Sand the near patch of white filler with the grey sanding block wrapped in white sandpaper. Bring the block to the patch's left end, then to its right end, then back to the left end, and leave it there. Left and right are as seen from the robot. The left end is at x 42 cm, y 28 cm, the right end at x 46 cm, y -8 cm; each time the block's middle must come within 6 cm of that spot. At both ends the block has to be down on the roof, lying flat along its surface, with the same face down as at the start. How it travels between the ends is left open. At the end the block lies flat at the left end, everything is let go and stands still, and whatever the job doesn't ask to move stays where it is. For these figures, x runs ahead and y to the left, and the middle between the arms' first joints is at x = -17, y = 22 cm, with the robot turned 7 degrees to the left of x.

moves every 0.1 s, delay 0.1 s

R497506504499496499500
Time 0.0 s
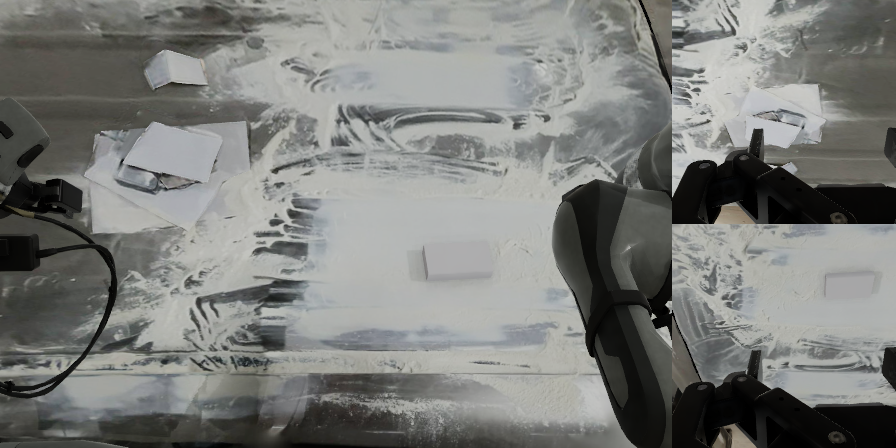C551 R589698416501588547400502500087e572654267 L411701419502589546400502501088e423654270

R494512509499492498500
R488525519497485496500
R485533525496479494500
R480542532495474493500
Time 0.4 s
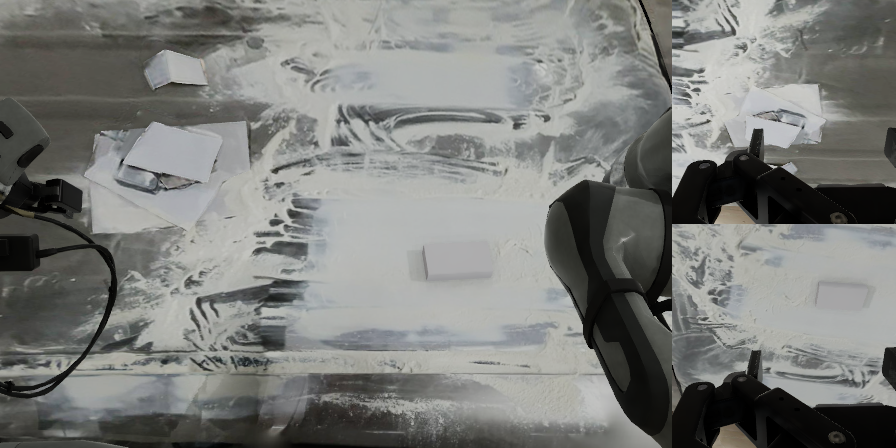C551 R585705420498590544402507482087e576649273 L411701419502589546400502501088e423654270

R479544535495471492500
R479547536495471492500
R480546536495471492500
R480547535495470492500
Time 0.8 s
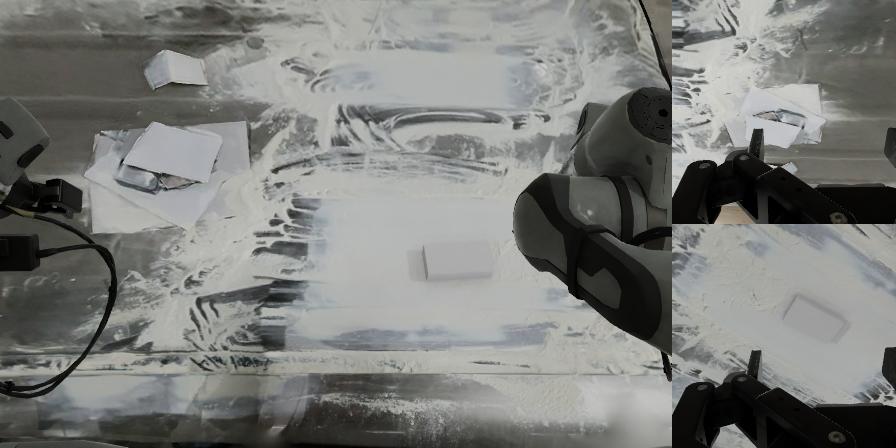C551 R576725434492593535420515443087e584634297 L411701419502589546400502501088e423654270

R479547535494470491500
R480548534494471492500
R480548534494471492500
R481549532495470492500
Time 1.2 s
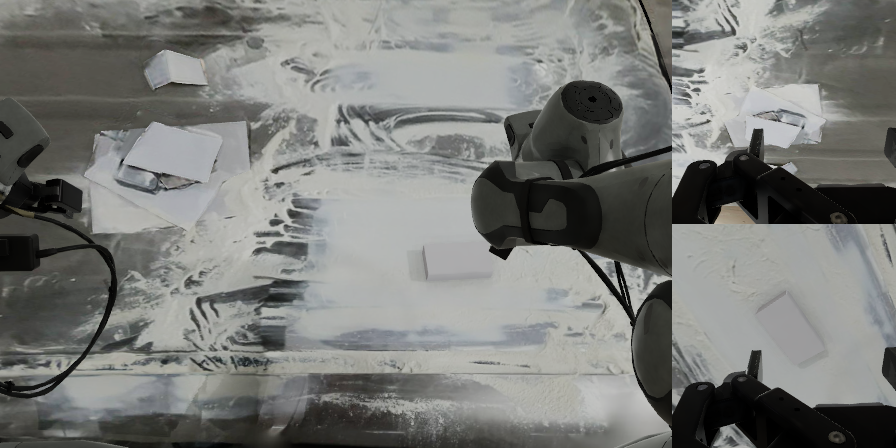C551 R566748449493597521461517410087e580628333 L411701419502589546400502501088e423654270

R481550532495470492500
R483548528495474493500
R487544525495476494500
R490533517497486496500
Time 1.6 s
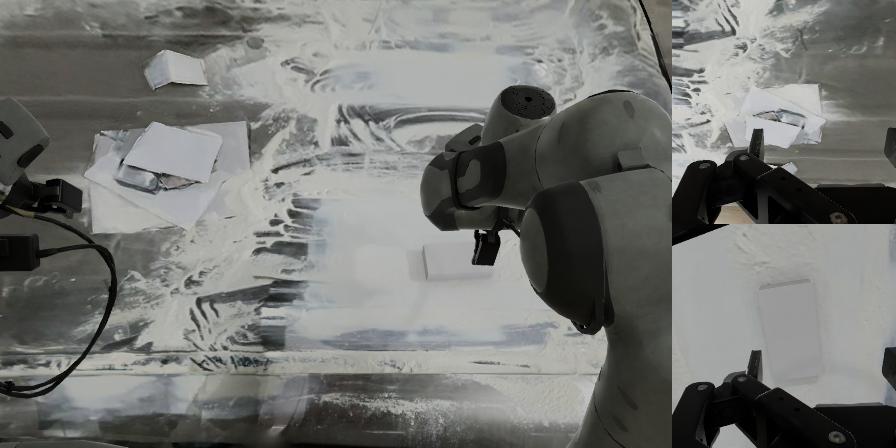C551 R559769460498599512503512401087e566633358 L411701419502589546400502501088e423654270

R492526513499495499500
R496516508
R497511505
R499504502
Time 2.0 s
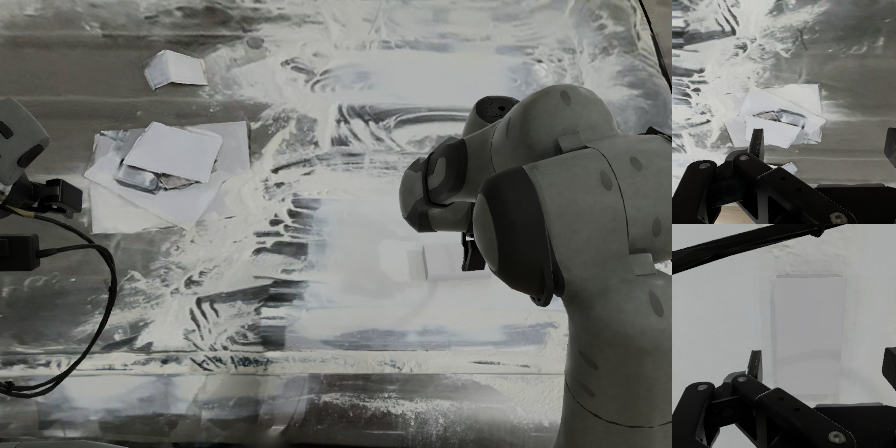C551 R556776463499599511507511401087e561637367 L411701419502589546400502501088e423654270

hold
hold
hold
R499506501
R498513502
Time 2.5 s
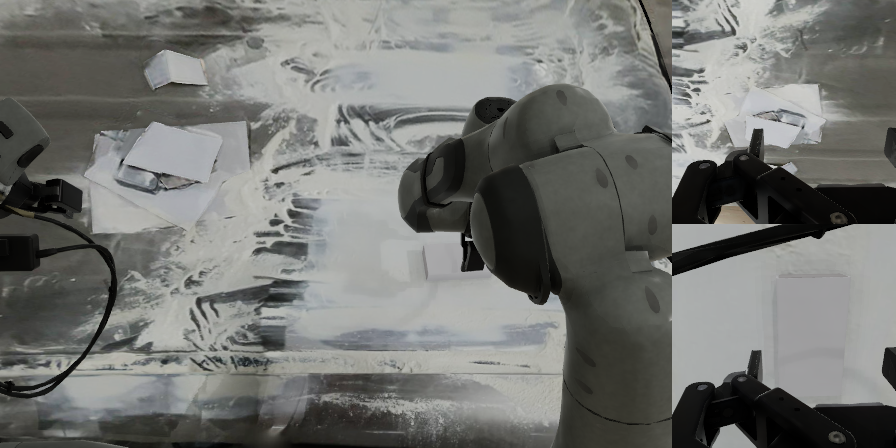C551 R556777463498599511507511401087e560638368 L411701419502589546400502501088e423654270

R499521504
R499523505
R499519504
R499515503
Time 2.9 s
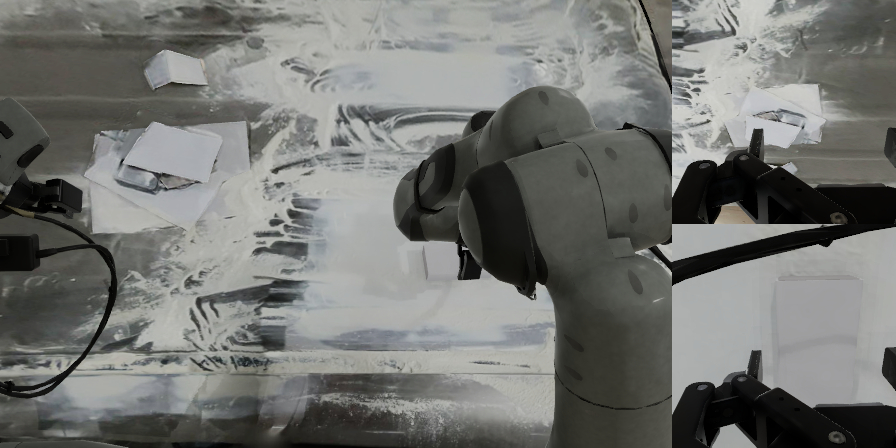C551 R556785464498599511507511401087e558642373 L411701419502589546400502501088e423654270

R499509502
R500506502
R500502502500499500460
R500502501500499500460
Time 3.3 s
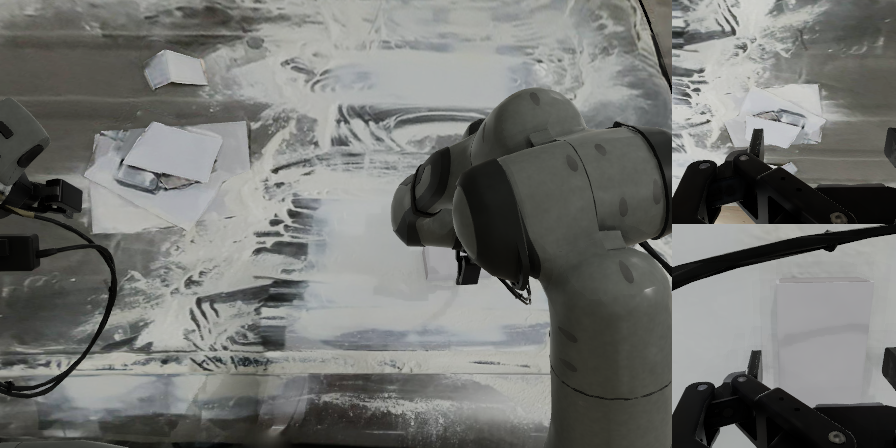C551 R556788465498599511508511401085e558644376 L411701419502589546400502501088e423654270

R500501501500500500460
R500501500500500500460
R499501501500500500460
R499501500500500500460
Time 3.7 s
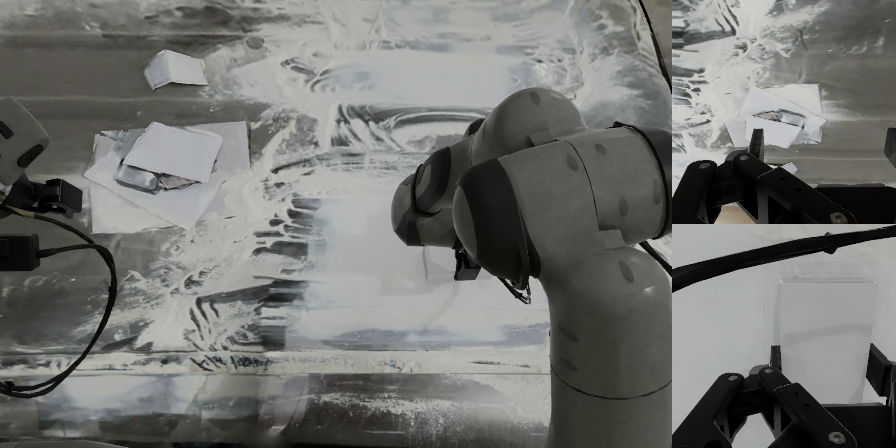C551 R556789465498599511508511401061e558644376 L411701419502589546400502501088e423654270

R500501500500500500460
R498498501500500500460
R496494501
R484494503
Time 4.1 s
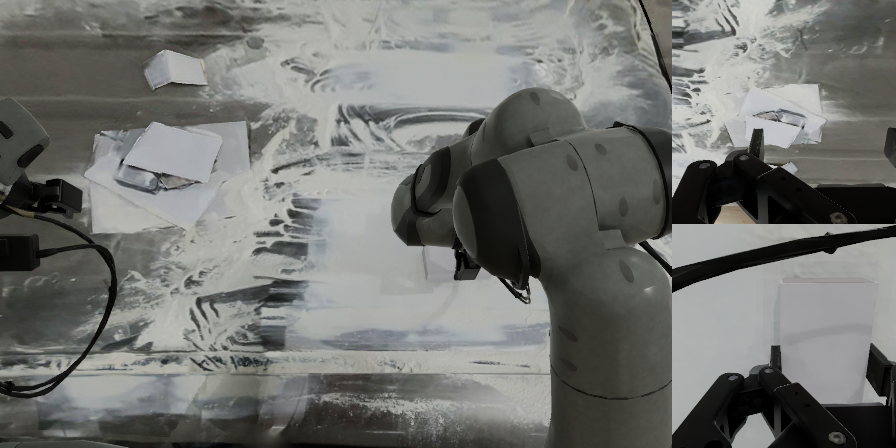C551 R555788465498599511508511401060e557644376 L411701419502589546400502501088e423654270

R476494505
R461496509
R453497513
R444497516499500499490
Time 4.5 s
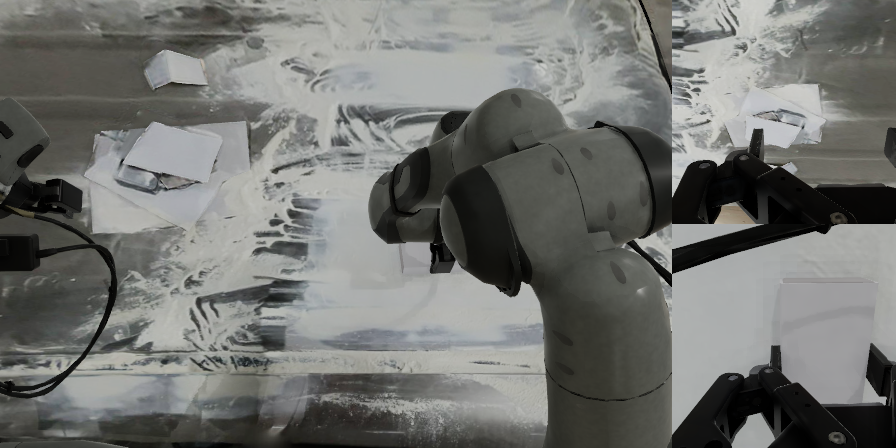C551 R542787468498599511508511401060e553645375 L411701419502589546400502501088e423654270

R441497516
R445497516
R450497515499501499490
R462498513
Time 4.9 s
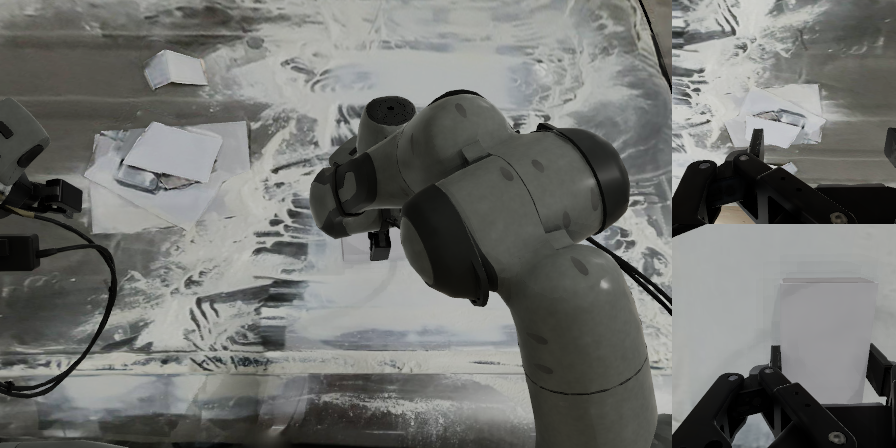C551 R518786474498599510508510401060e545650377 L411701419502589546400502501088e423654270

R469498511
R483501507
R490502504
R498504502
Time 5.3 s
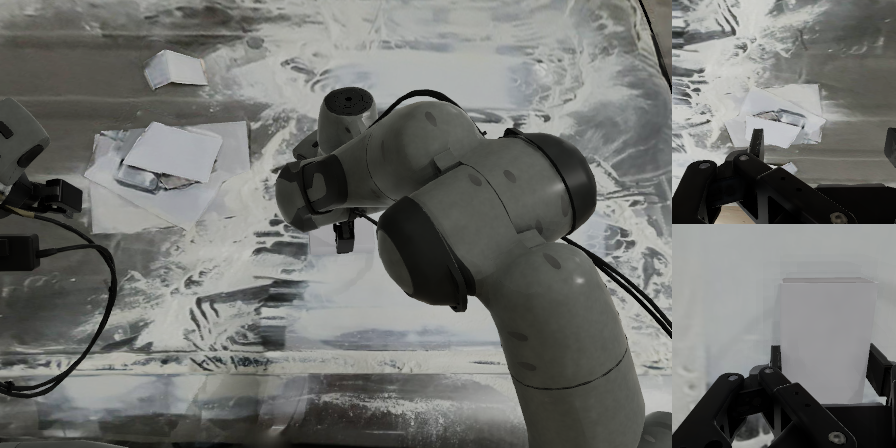C551 R506786477498600509508509401060e540655380 L411701419502589546400502501088e423654270

R500506502
R501506501
R501507501
R503501501
R505495500
R517495499
R528495498
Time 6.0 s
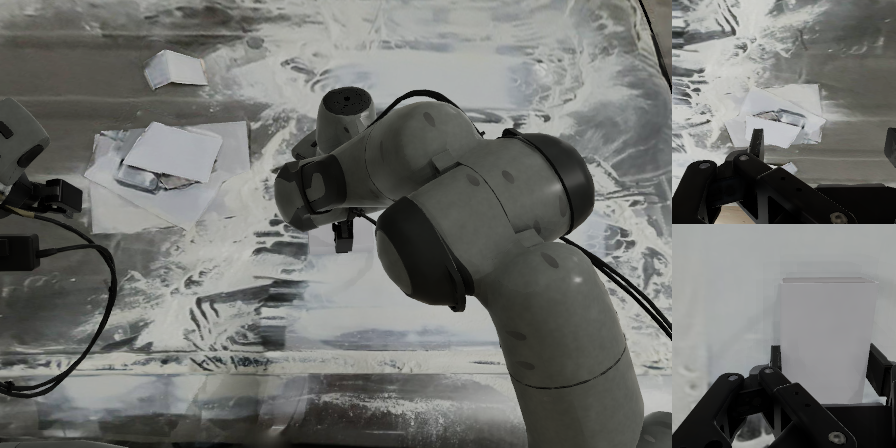C551 R506786477498600509508509401060e540655380 L411701419502589546400502501088e423654270

R543497498
R551499498
R559499497
R561498496
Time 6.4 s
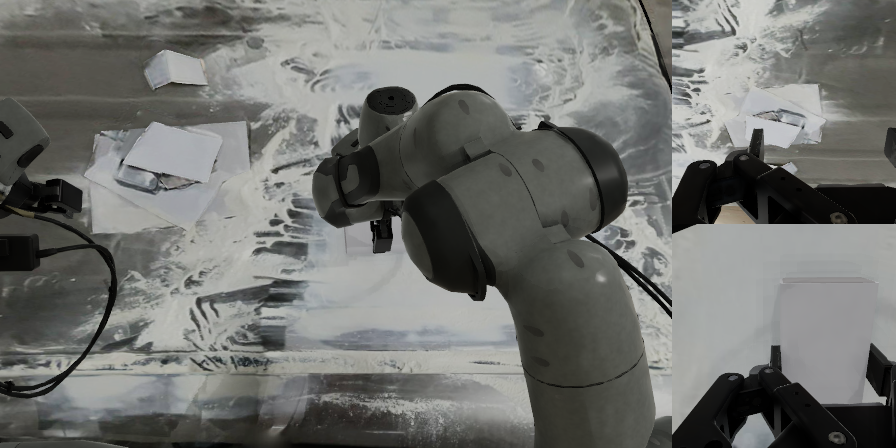C551 R525786477499600509507509401060e547651380 L411701419502589546400502501088e423654270

R561498496
R561499496
R561500496
R560500496
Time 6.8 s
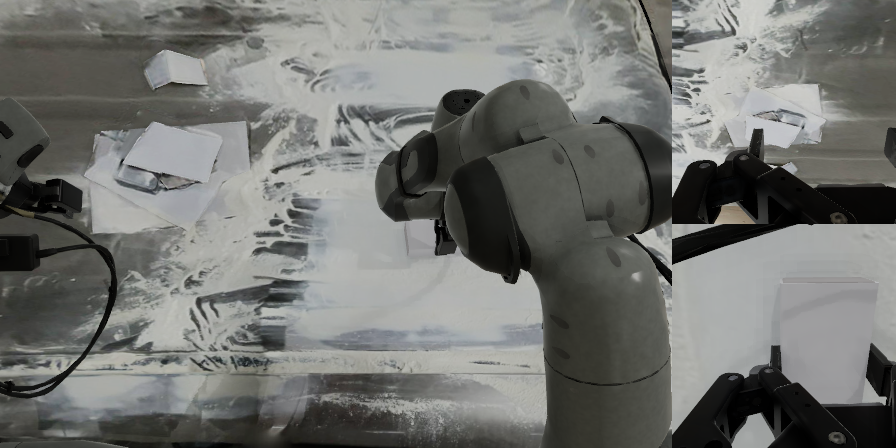C551 R551786476499600509507509401060e558648380 L411701419502589546400502501088e423654270

R560499497
R560499497
R557499497
R552500497
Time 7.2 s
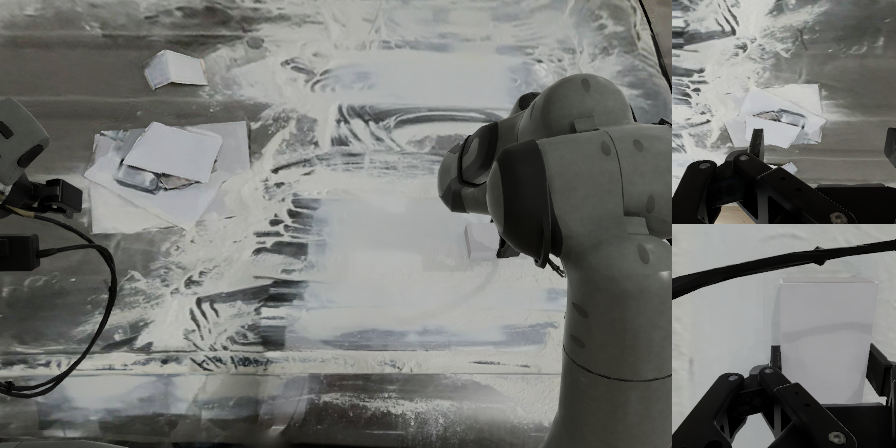C551 R581787475499600509507509401060e569647382 L411701419502589546400502501088e423654270

R540500498
R532500499
R518502500
R510504501
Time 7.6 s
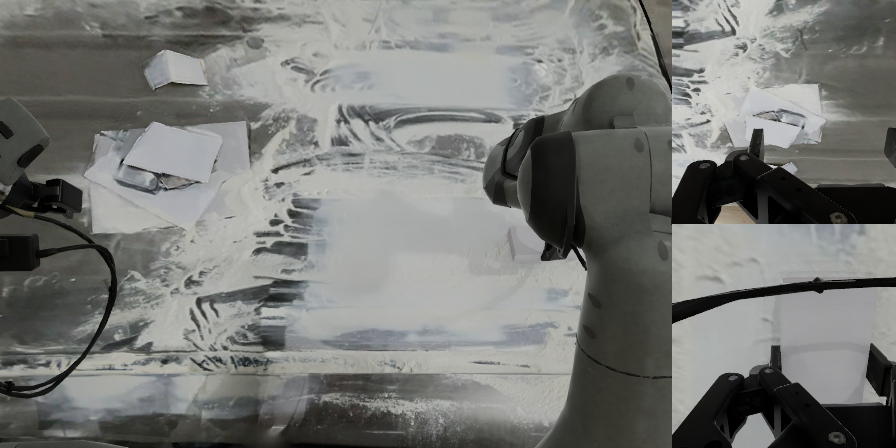C551 R594787474499600509508510401060e575647382 L411701419502589546400502501088e423654270

R502506501
R501506502
R501506501
R500506501
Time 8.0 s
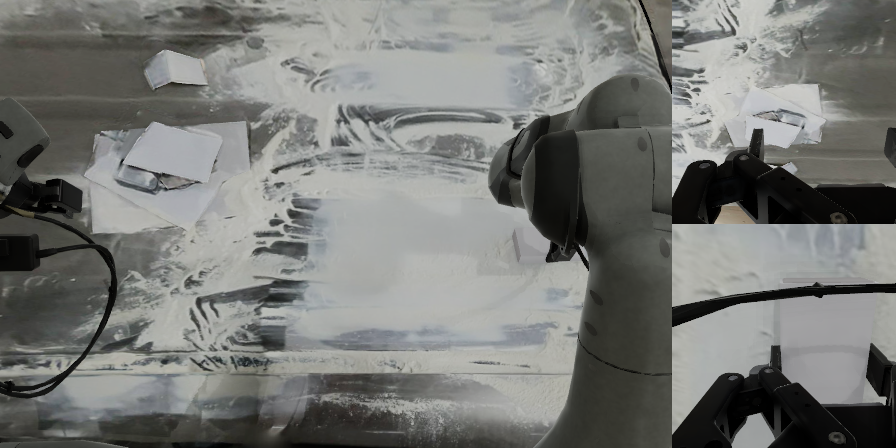C551 R596788474498600509508509401060e576648383 L411701419502589546400502501088e423654270

R499500501
R497494500
R485494501
R474494500
R459496499
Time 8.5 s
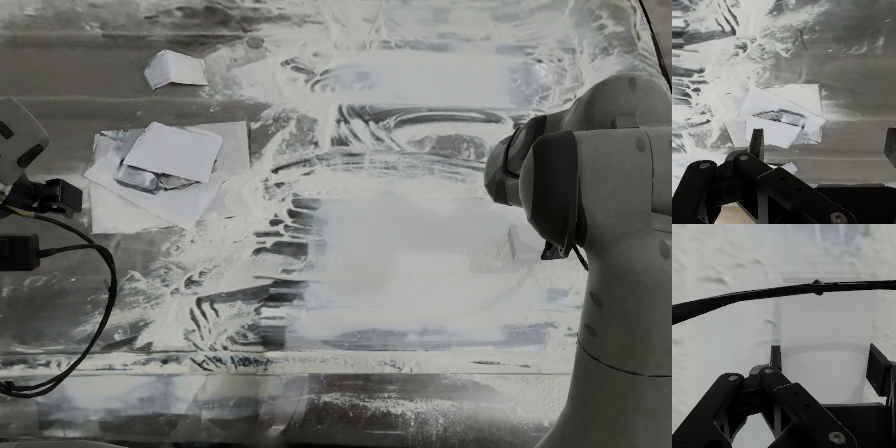C551 R592787475498600510508510401060e574647382 L411701419502589546400502501088e423654270

R452497500
R444497501
R441497502
R440497502
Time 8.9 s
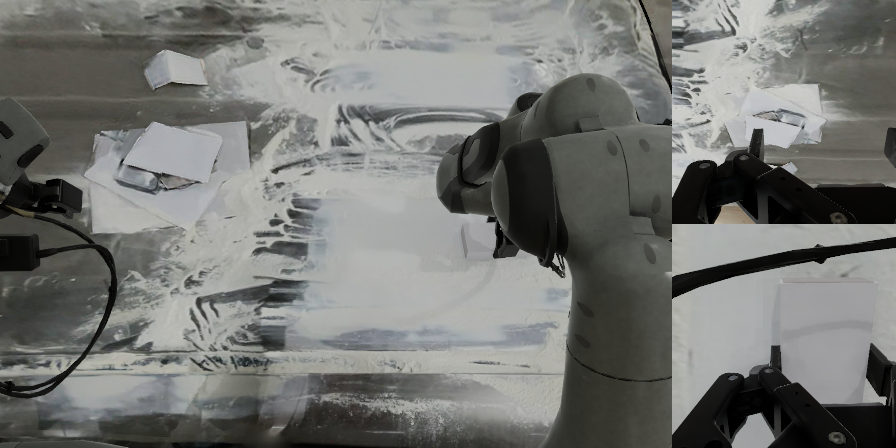C551 R570787475498600509508509401060e567647381 L411701419502589546400502501088e423654270

R441496503
R441497502
R441498503
R441498503
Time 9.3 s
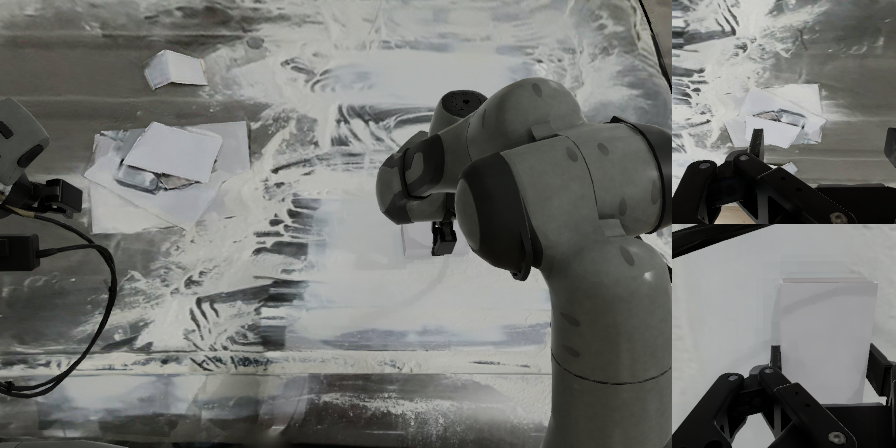C551 R540786476498600510508510401060e557648380 L411701419502589546400502501088e423654270

R441498504
R446498504
R449498503
R460499503
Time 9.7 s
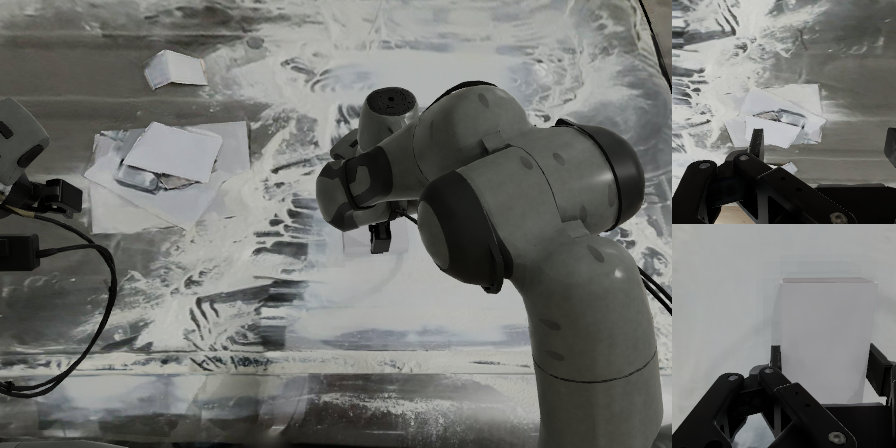C551 R518786477498600509508510401060e549651381 L411701419502589546400502501088e423654270

R469499503
R483501503
R491502502
R498503502
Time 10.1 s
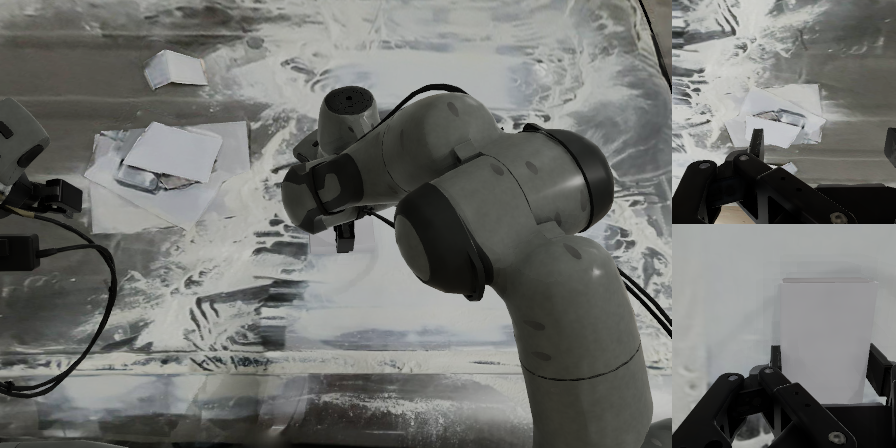C551 R506786477498600509508509401060e544654382 L411701419502589546400502501088e423654270

R500503501
R501502501
R501502501
R501502501
R501502501
R501502501
R501502500
R501502500
R501502500
R501502500
R501502500
R501502500
R501502500
R501502500
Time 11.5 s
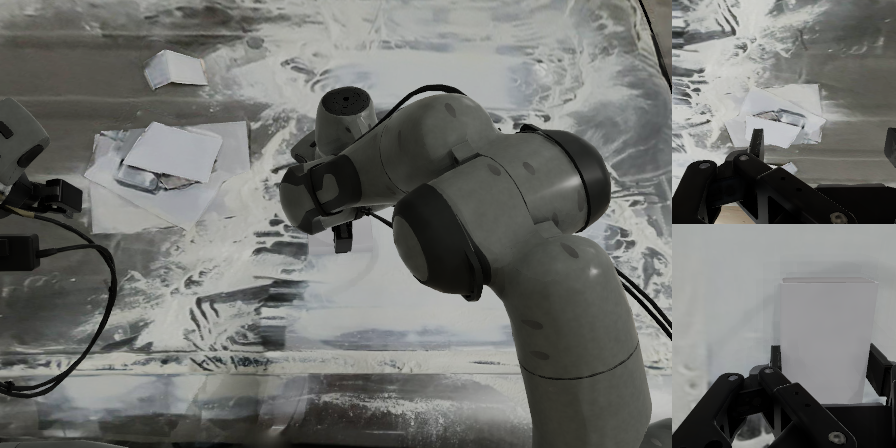C551 R505787477498600509508509401060e544655382 L411701419502589546400502501088e423654270

R501502500500500499526
R501502500500500499526
R501501500500500499526
R500498501500500500520
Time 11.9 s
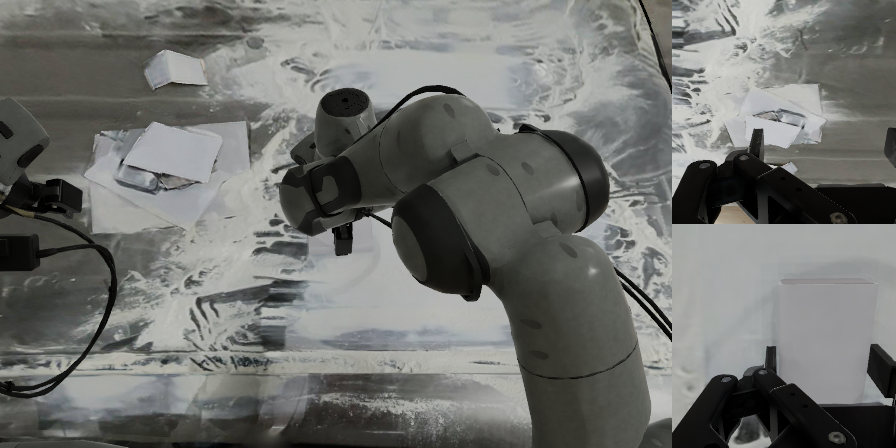C551 R505788477499600509508509401071e544655382 L411701419502589546400502501088e423654270

R500490500500500500510
R501487498
R501477497
R502469496
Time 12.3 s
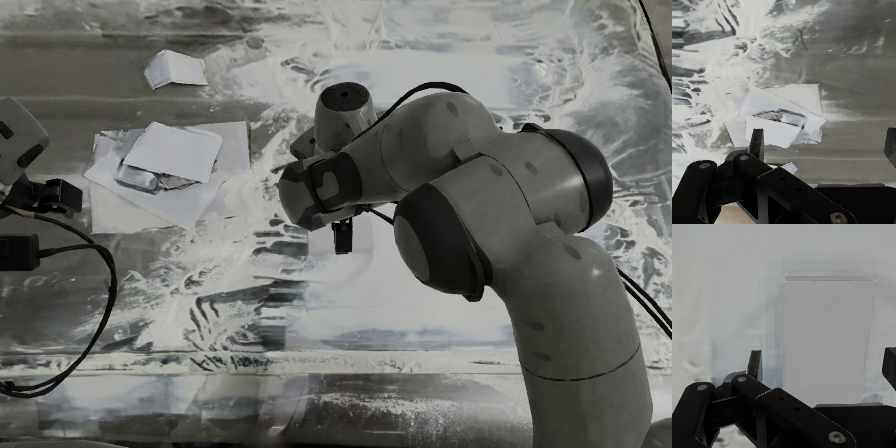C551 R505784478499600509508509401087e545653381 L411701419502589546400502501088e423654270

R502465495
R502468495
R501479496
R500485497
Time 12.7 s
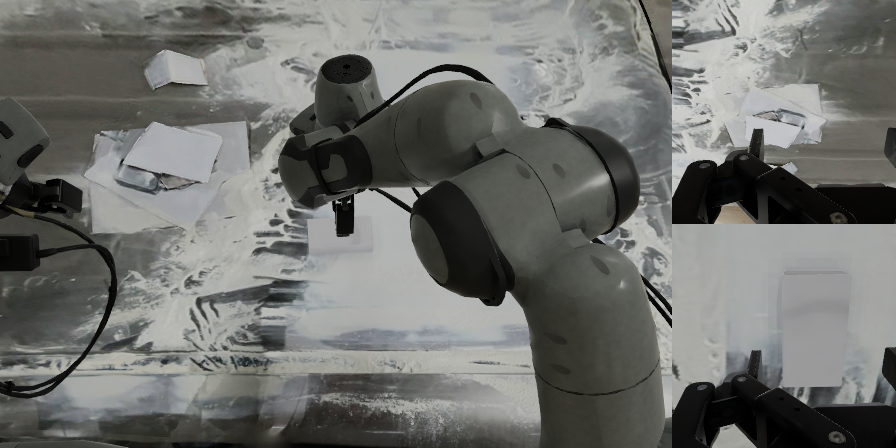C551 R506770476499600509508509401087e548648376 L411701419502589546400502501088e423654270

R501492498
R501495498
R501499499
hold
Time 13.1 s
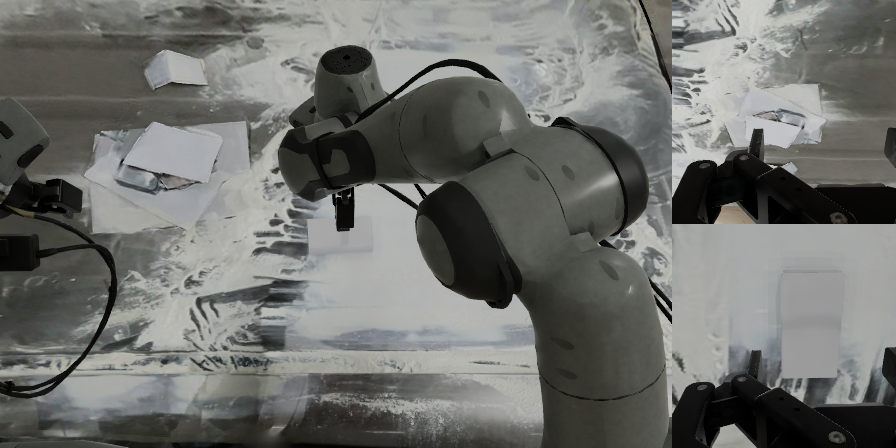C551 R506767476499600509508509401087e548646374 L411701419502589546400502501088e423654270

hold
hold
hold
hold
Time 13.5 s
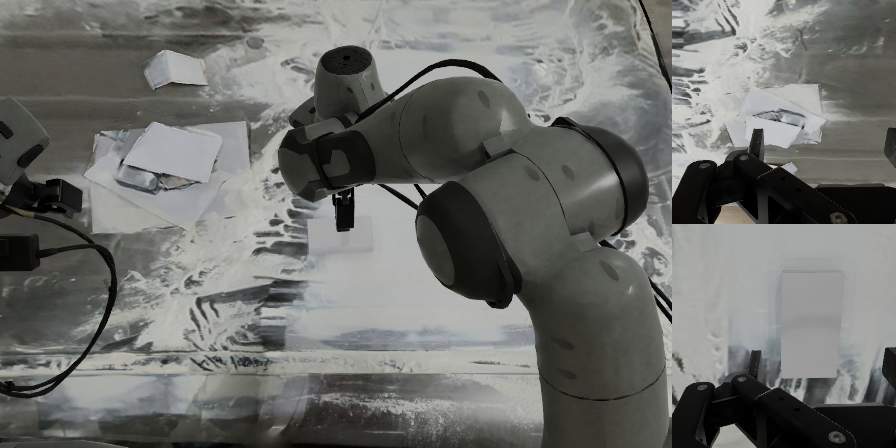C551 R506767476499600509508509401087e548646374 L411701419502589546400502501088e423654270

hold
hold
hold
hold
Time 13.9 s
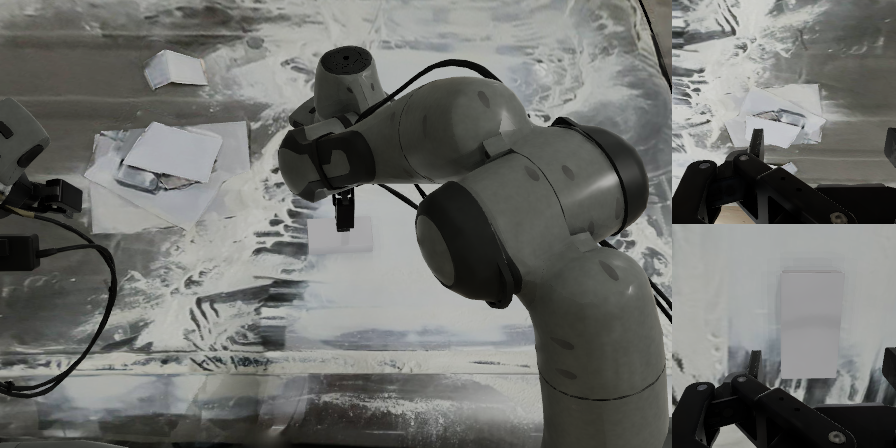C551 R506767476499600509508509401087e548646374 L411701419502589546400502501088e423654270

hold
hold
hold
hold
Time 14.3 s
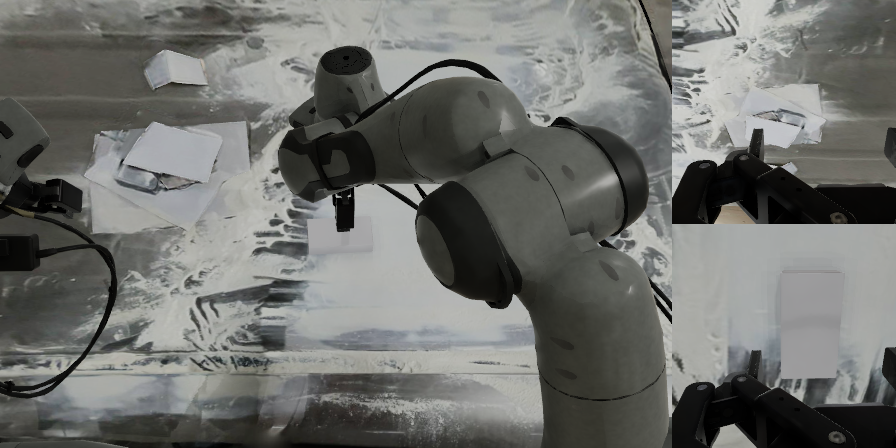C551 R506767476499600509508509401087e548646374 L411701419502589546400502501088e423654270

done
